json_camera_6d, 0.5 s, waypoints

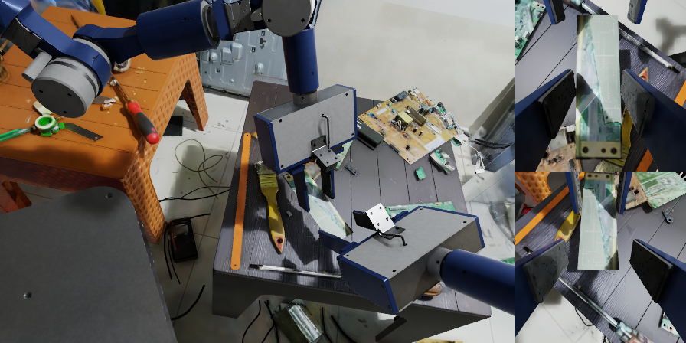R 140 93 525, -38 -6 92, 86 -40 33, 64. L 101 42 562, 18 84 51, -86 38 -33, 44. Camera 567, 8 -54 -84
{"right": {"position": [0.140, 0.093, 0.525], "rotation": [-0.347, -0.916, -0.203, 0.858, -0.397, 0.327], "gripper": 0.064}, "left": {"position": [0.101, 0.042, 0.562], "rotation": [0.473, 0.376, -0.797, -0.862, 0.383, -0.331], "gripper": 0.044}}

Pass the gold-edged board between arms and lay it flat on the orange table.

{"right": {"position": [0.133, 0.090, 0.534], "rotation": [-0.352, -0.917, -0.191, 0.854, -0.397, 0.336], "gripper": 0.021}, "left": {"position": [0.101, 0.042, 0.562], "rotation": [0.471, 0.377, -0.798, -0.864, 0.381, -0.330], "gripper": 0.032}}
